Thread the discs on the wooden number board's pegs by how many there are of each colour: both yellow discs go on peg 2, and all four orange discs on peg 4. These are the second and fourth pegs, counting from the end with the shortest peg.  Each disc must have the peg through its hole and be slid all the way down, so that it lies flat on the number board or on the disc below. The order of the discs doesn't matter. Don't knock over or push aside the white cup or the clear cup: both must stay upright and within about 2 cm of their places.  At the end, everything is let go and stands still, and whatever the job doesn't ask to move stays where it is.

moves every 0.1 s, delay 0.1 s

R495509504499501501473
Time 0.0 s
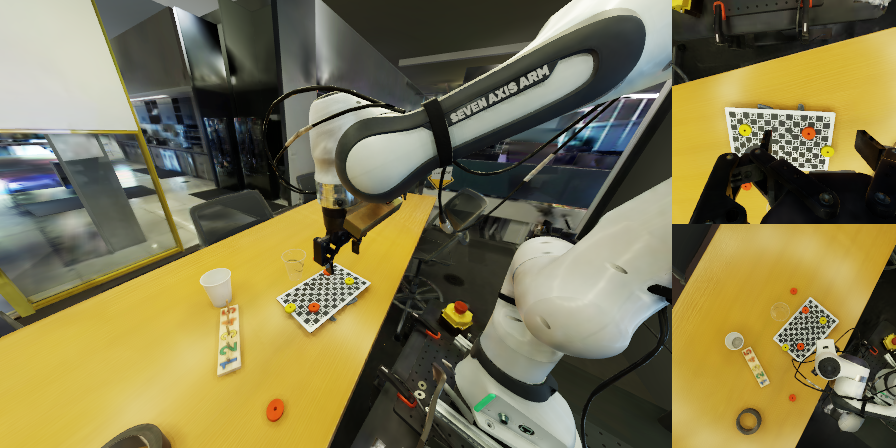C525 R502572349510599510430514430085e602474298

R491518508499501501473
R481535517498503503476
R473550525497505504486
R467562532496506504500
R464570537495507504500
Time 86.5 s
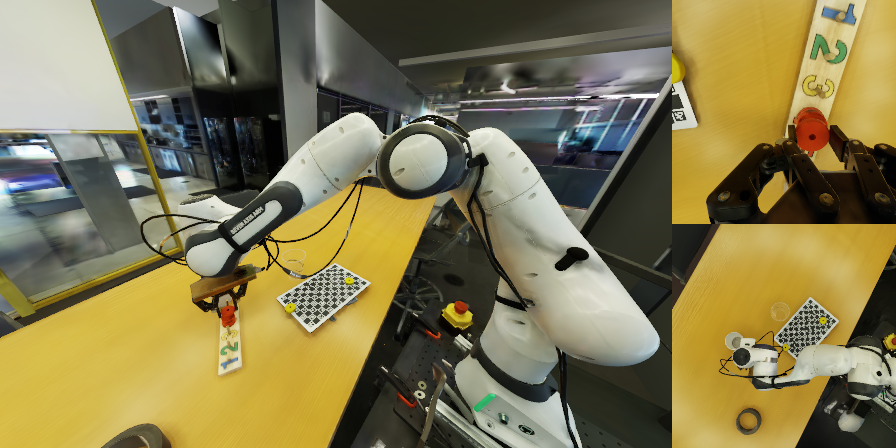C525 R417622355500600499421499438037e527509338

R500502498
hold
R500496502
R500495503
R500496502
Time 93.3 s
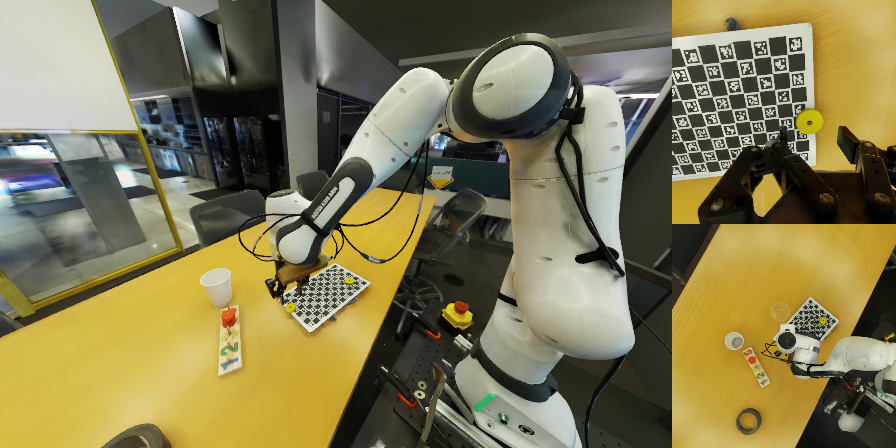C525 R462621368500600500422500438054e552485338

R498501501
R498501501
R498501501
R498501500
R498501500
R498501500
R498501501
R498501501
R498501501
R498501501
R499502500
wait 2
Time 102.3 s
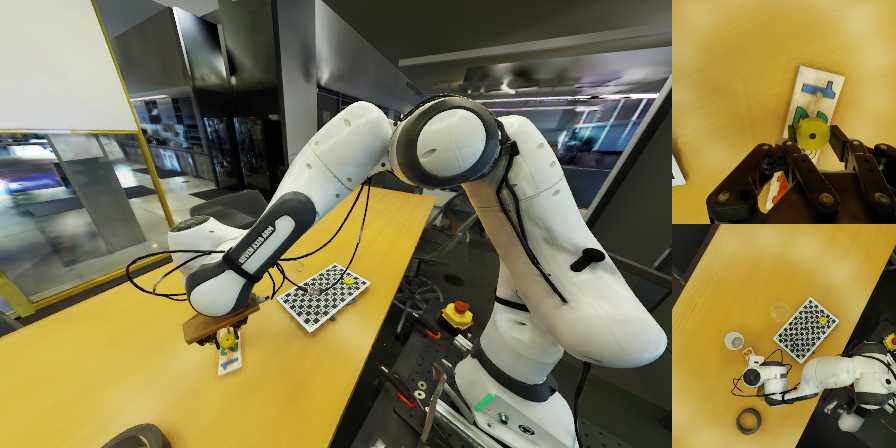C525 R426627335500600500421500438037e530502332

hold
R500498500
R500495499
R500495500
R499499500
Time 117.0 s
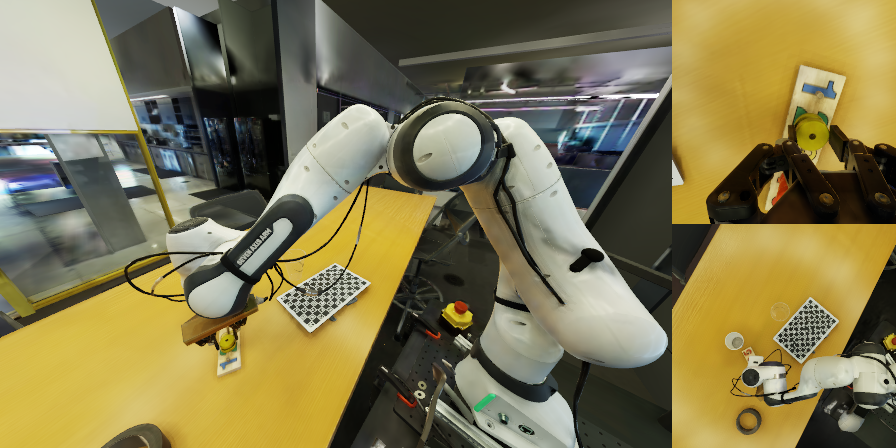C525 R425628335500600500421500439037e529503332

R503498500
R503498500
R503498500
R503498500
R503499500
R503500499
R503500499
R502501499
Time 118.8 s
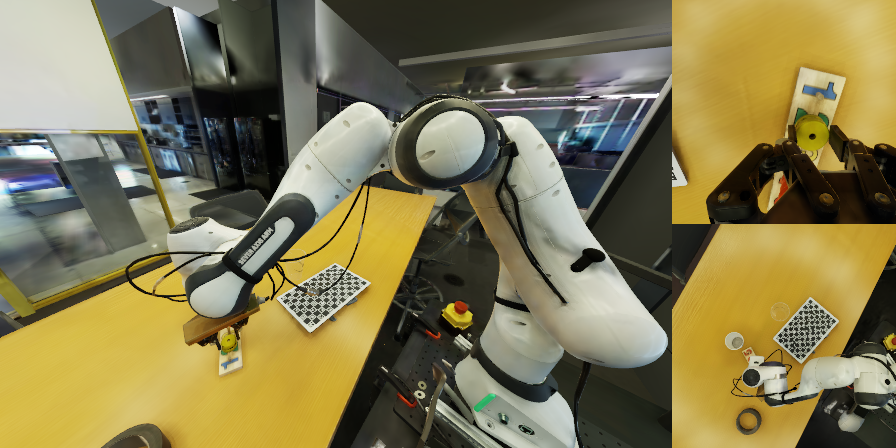C525 R426628335501600501421501439037e529503332

R494508501
R494507501
R494507501499500501517
R494506501499500501517
R493505501499500501517
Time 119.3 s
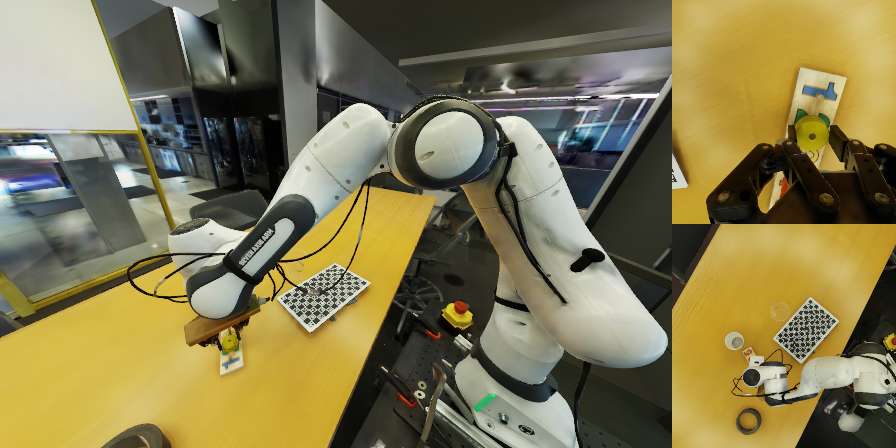C525 R427629335501600500421501439040e529503332

R493503501499500501510
R494501501
R496499500
R498499500
hold
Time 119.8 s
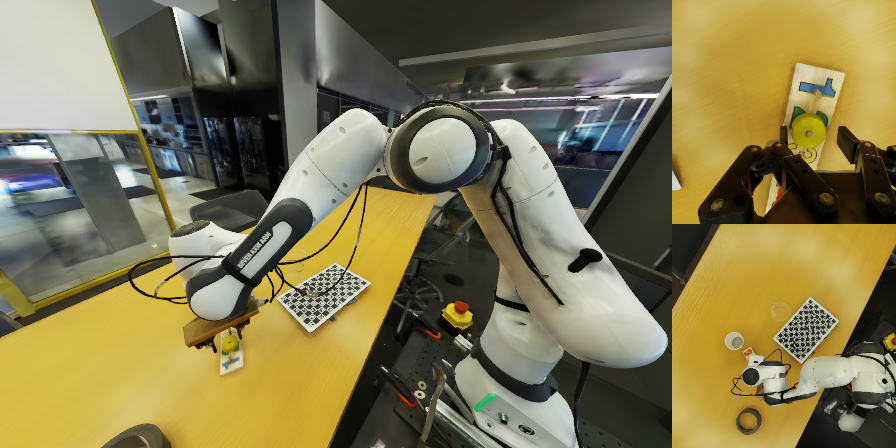C525 R425630336500600500421500439054e528504332

hold
hold
hold
hold
hold
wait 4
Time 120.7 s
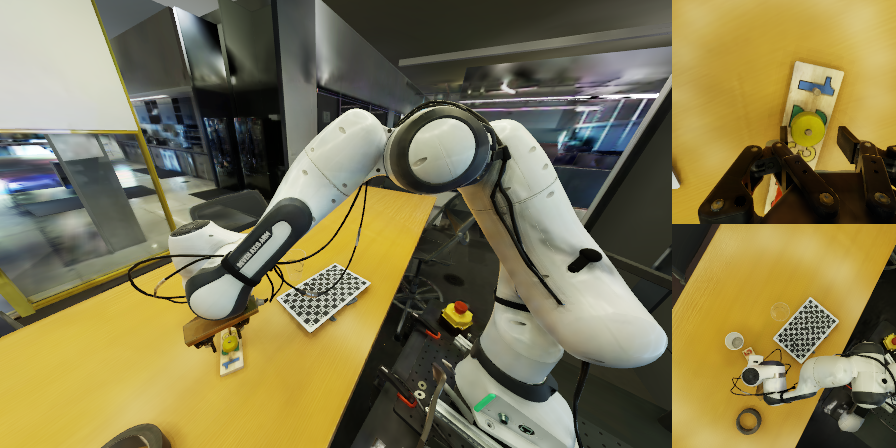C525 R425630336500600500421500439054e528504332

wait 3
R501490499
R501480500
R501467500
R502456501
R504453501
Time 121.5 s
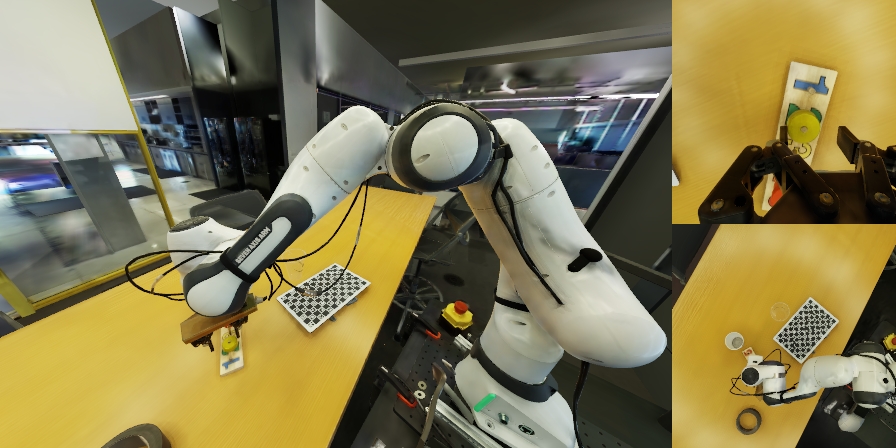C525 R424626335499600499421499439054e529503332

R505455501
R506465501
R506474501
R506484502
R506491502
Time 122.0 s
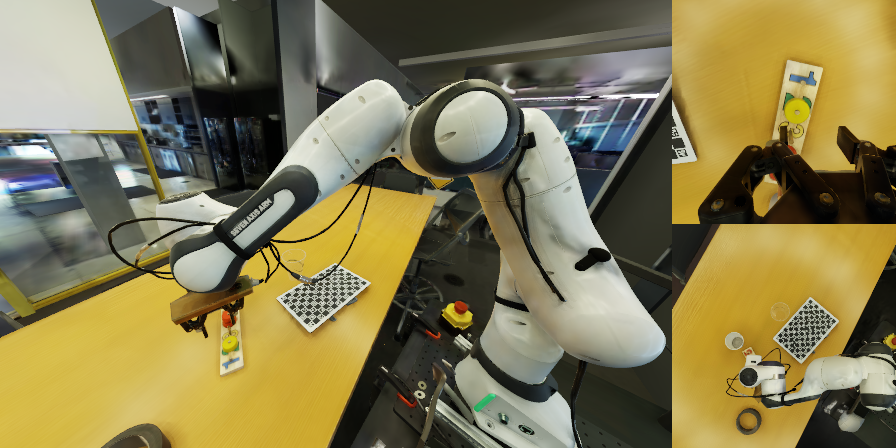C525 R424614335499600499421499439054e533498331

R506494502
R505495501
R505495501
R505495501
R504495501
R503495501
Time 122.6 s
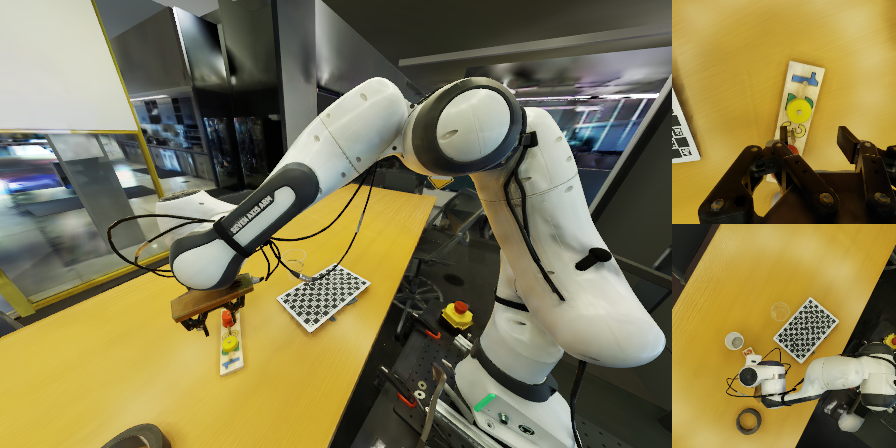C525 R424613336500600499421499439054e534498331

R502496500
R501498500
hold
hold
hold
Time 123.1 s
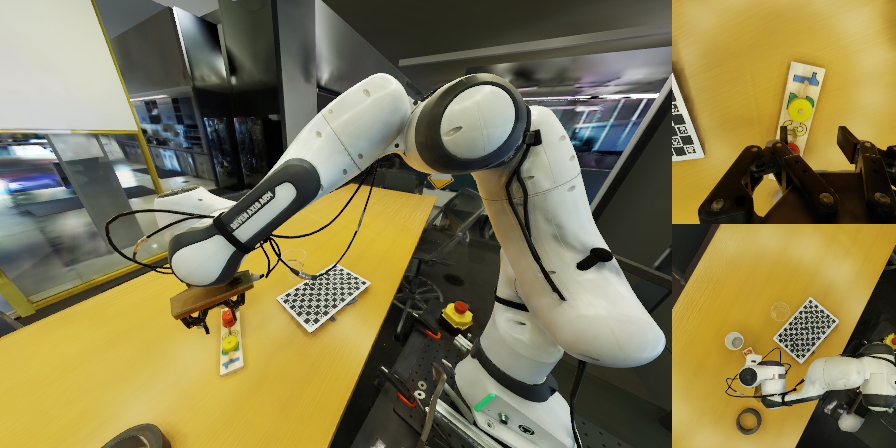C525 R425612336500600499421500439054e534497331

hold
hold
hold
hold
hold
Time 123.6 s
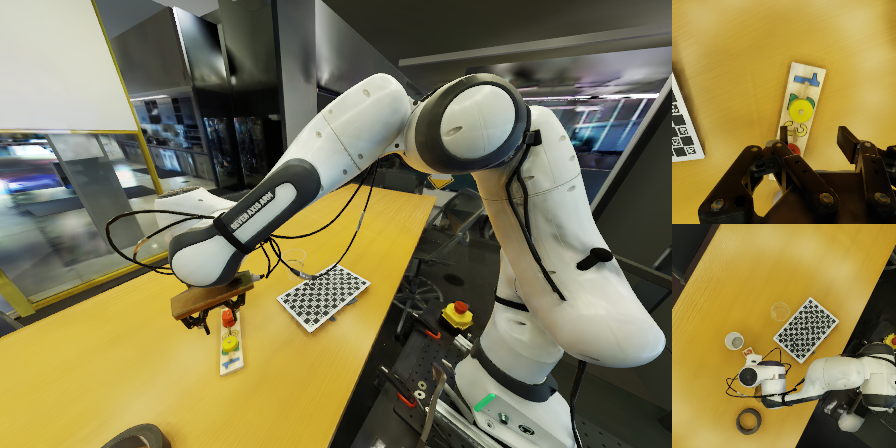C525 R425612336501600499421500439054e534497331

hold
hold
hold
hold
hold
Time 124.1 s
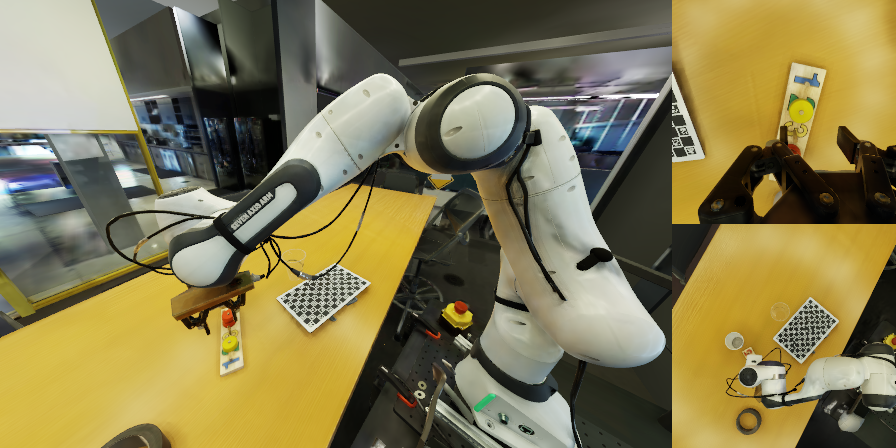C525 R425612336501600499421500439054e534497331

done
